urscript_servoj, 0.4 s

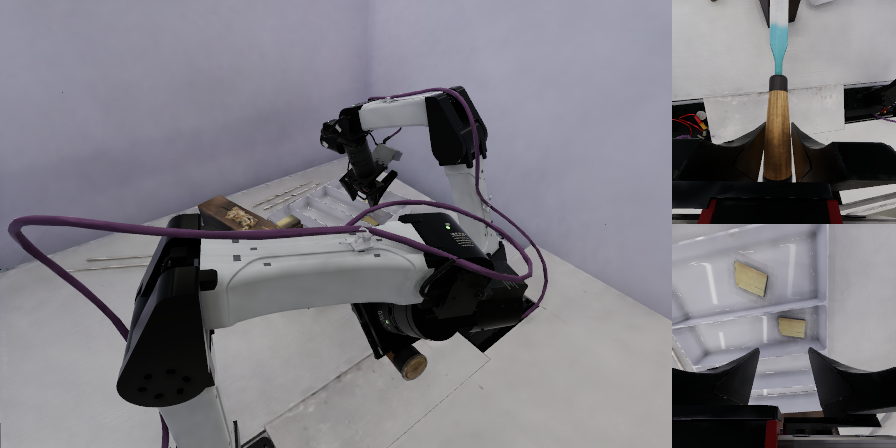R joints 9 115 96 -72 26 94, 385 -283 86, 6 -43 -90, -100 -10 -2, 71. L joints -112 92 85 -89 -43 -109, -11 19 183, 67 -17 -72, -12 -99 12, 33. Camera -251 274 633, 65 -47 -60, -59 -81 0
servoj([0.1603, 2.0151, 1.6795, -1.2536, 0.4467, 1.6434]) # right
rq_move(61) # right
servoj([-1.9504, 1.6108, 1.4918, -1.5600, -0.7507, -1.9073]) # left
rq_move(165) # left

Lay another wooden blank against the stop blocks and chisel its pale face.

servoj([0.1461, 2.0164, 1.6595, -1.2701, 0.4626, 1.6529]) # right
rq_move(63) # right
rq_move(195) # left
